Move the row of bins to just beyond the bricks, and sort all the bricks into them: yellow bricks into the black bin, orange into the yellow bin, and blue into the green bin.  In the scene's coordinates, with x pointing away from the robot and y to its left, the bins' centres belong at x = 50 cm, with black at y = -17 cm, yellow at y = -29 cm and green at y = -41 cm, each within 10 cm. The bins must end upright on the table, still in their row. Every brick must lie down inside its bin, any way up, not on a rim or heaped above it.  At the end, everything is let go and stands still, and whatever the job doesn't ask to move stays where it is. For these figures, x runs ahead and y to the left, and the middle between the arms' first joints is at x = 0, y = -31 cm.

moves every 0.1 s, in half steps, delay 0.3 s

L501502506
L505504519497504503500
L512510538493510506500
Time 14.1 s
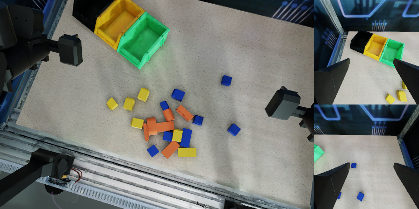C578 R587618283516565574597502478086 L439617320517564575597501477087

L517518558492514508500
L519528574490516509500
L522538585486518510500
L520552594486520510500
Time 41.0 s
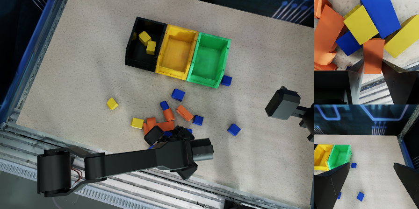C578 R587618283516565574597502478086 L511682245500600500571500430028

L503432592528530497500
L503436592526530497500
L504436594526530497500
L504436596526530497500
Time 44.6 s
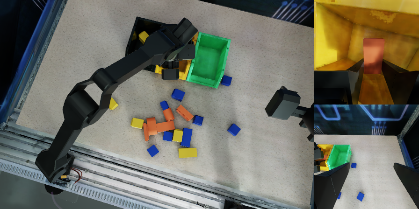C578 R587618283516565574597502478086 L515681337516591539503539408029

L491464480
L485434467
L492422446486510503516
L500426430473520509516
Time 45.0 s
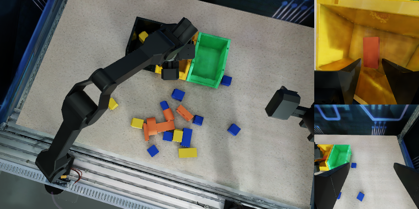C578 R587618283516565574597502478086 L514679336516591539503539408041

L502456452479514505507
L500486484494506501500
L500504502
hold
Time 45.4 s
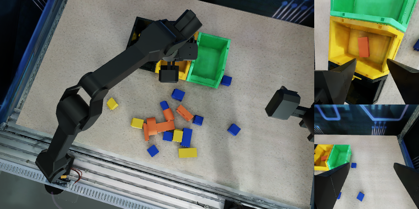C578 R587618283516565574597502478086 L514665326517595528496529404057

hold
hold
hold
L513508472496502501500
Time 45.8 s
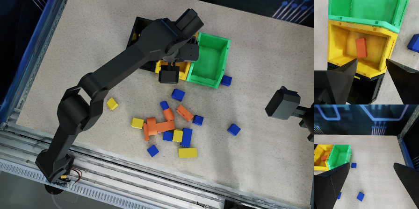C578 R587618283516565574597502478086 L514664325517595526494528404056

L539530393485506504500
L560550299471510509500
L550562235465512515500
L516562225468512521500
L483550267477510522500
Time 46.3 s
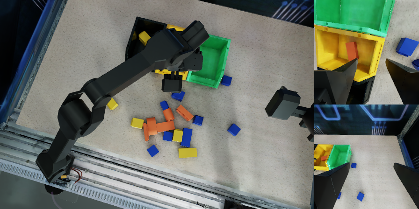C578 R587618283516565574597502478086 L518667312515597520491522403056

L476532351486504516500
L486512439494500508500
L496502491
hold
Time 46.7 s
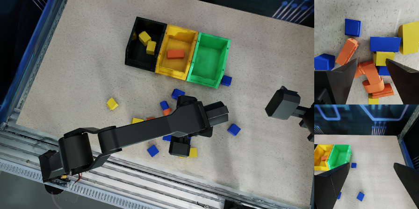C578 R587618283516565574597502478086 L521678263502600501483501401056

hold
hold
hold
hold
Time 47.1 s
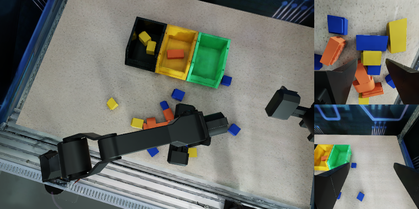C578 R587618283516565574597502478086 L520678259500600499483499401056

L500512498
L500522498502502500500
L500530502
L502528501
L500516502500500500477
L500506500500500500477
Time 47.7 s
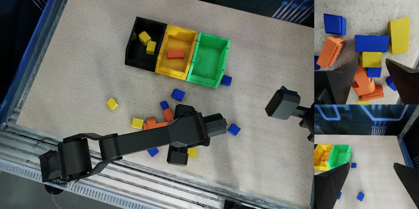C578 R587618283516565574597502478086 L519681259500600500483500401056

L500502502500500500489
L500502500500500500494
L500460500500500500494
L500422500500500500494
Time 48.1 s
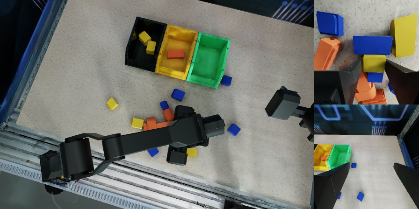C578 R587618283516565574597502478086 L520684259500600500482500402040

L490408532507500496504
L473420563515502494500
L466430585519502493500
L464434586519502493500
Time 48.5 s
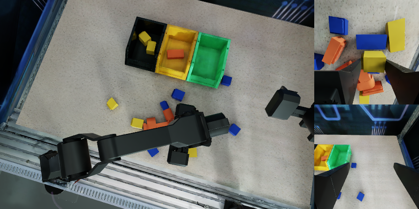C578 R587618283516565574597502478086 L519675260500600500482501402040

L464434584519502493500
L464434586519502493500
L464434586519502493500
L464436586519502493500
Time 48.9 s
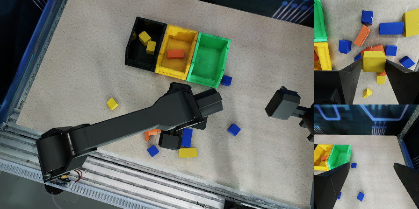C578 R587618283516565574597502478086 L513661275505599512481513403040

L462436586519502493500
L462436586519502493500
L464436586521502493500
L467436587520504491500
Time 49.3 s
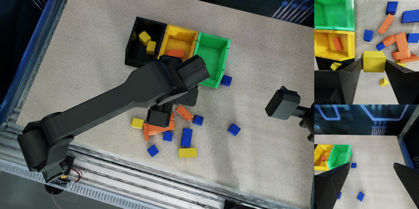C578 R587618283516565574597502478086 L506648292511596524480526405040

L465436588518504491500
L462434586519502493500
L478460551512500497500
L494488516
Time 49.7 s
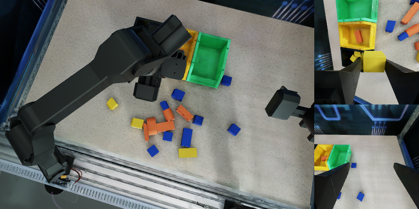C578 R587618283516565574597502478086 L499636310516592536480539410040

hold
hold
hold
hold
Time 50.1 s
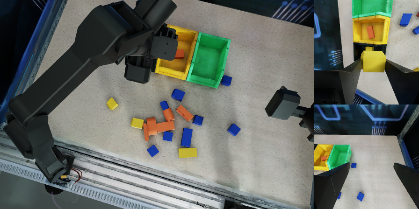C578 R587618283516565574597502478086 L496630319518589542480545413040

L500518515497500503500
L496574549490500511500
L483642587481500521500
L467696604472500528500
L447710598470500526500
L440688573471500522500
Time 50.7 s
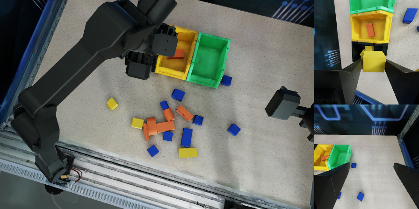C578 R587618283516565574597502478086 L495639325514591538479540411040

L457626542481500513500
L483550515493500506500
L499508502
hold
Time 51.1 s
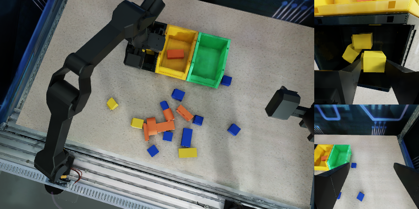C578 R587618283516565574597502478086 L484678342498598518474517405040

hold
hold
hold
L500498500500500500514
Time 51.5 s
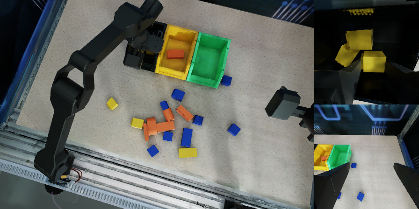C578 R587618283516565574597502478086 L483681342497599517474515405040

L500498500500500498513
L500494500500500498509
L500492498
L502458491505500497500
L502424485509500496500
L502414460498496484493
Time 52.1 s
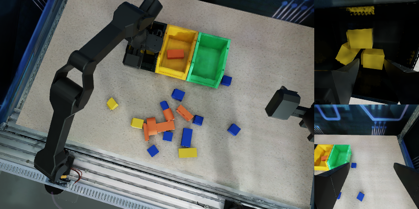C578 R587618283516565574597502478086 L483681342497599517474516405051

L502422437482494472493
L501458456484496479500
L502486485494498493500
hold
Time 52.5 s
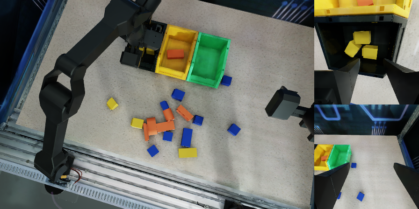C578 R587618283516565574597502478086 L483667337504598518477518404045

hold
hold
hold
hold
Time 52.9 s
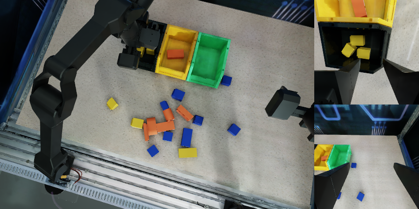C578 R587618283516565574597502478086 L483663334510599513480515403045

L504504493
L511504477498500500500
L521510451494500501500
L529512427494500501500
L529520406492500502500
L528522392492500502500
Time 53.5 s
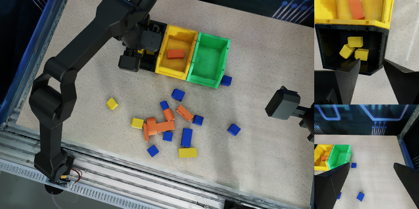C578 R587618283516565574597502478086 L485664331510599512480514403045

L520528379491500504500
L508532372491500504500
L496536371491500506500
L485536376491500506500
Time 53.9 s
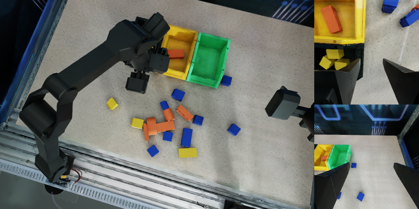C578 R587618283516565574597502478086 L491667311508599507479508402045

L476534384493500506500
L472532398495500505500
L469530419497500505500
L474522439
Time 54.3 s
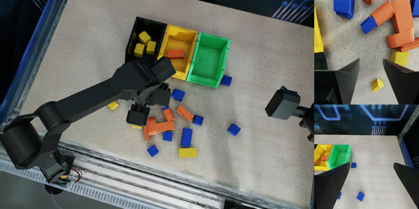C578 R587618283516565574597502478086 L489673286504600501479502402045

L483512465499498502500
L495504487
hold
hold
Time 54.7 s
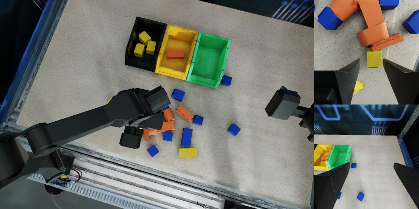C578 R587618283516565574597502478086 L484678270501600499479500402045

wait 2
L498512500
L496524501502500500500
L499530502
L500530500
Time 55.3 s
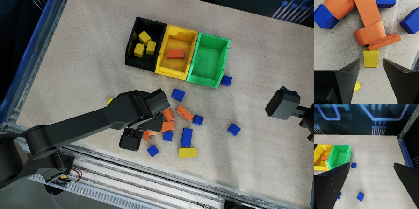C578 R587618283516565574597502478086 L484678270500600499479499402045

L498520500500500500476
L498510500500500500476
L500502500500500500489
L500500500500500500493
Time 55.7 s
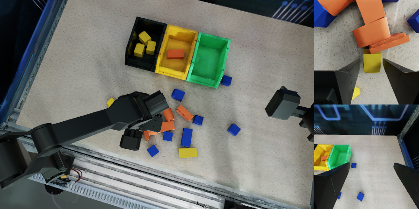C578 R587618283516565574597502478086 L483684270501600500480500402039

L502470516500500500493
L502438532500500500493
L509420566514500498490
L510424588526502497490
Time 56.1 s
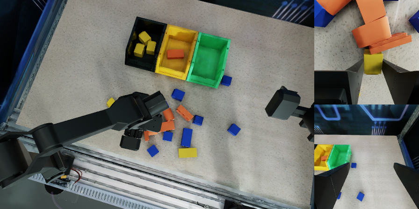C578 R587618283516565574597502478086 L484683270501600500480501402028

L512428602532504496490
L512430602531504494504
L514432602531504494500
L512432602532502496500
